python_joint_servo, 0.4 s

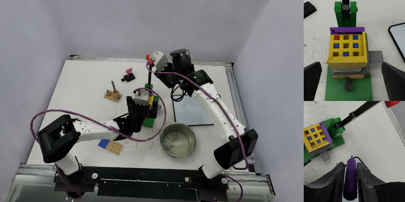R joints 28 91 96 -43 -8 -31, 382 -94 294, 63 50 -60, 76 -55 34, 15. L joints -57 97 51 23 -44 -17, 331 -5 146, 95 -18 -27, -19 -98 1, 91. Camera -152 -48 935, 54 1 -84, 3 -100 1
right.servo_j([0.485, 1.584, 1.682, -0.755, -0.133, -0.540])
right.gripper.move(0.015)
left.servo_j([-1.003, 1.685, 0.889, 0.393, -0.770, -0.295])
left.gripper.move(0.091)

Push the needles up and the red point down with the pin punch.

right.servo_j([0.485, 1.584, 1.682, -0.753, -0.133, -0.540])
right.gripper.move(0.000)
left.servo_j([-1.005, 1.705, 0.884, 0.417, -0.806, -0.279])
